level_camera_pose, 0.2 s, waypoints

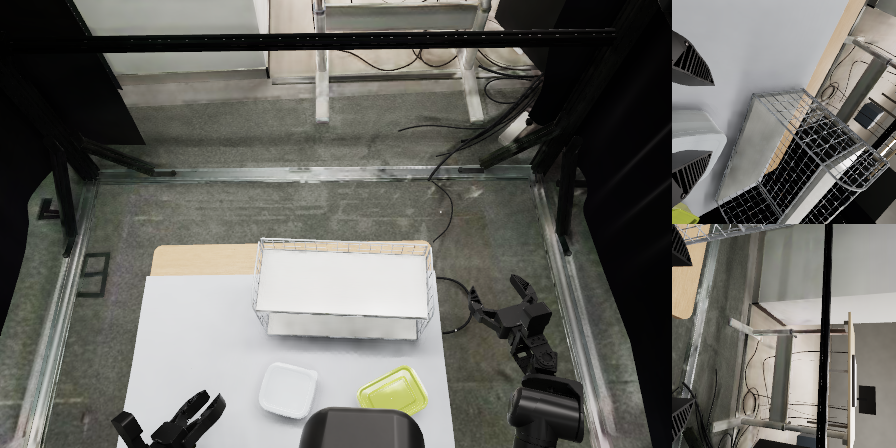R 344 1084 404, -27 26 93, 96 1 28, 94. L -285 1151 150, 52 37 77, 75 -63 -21, 55. Camera 1275, -1 89 45, 100 1 0
R586771351473526593596501528094 L429788287552537577575437479055

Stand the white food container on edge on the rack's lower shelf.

L432793284562535570561422486027
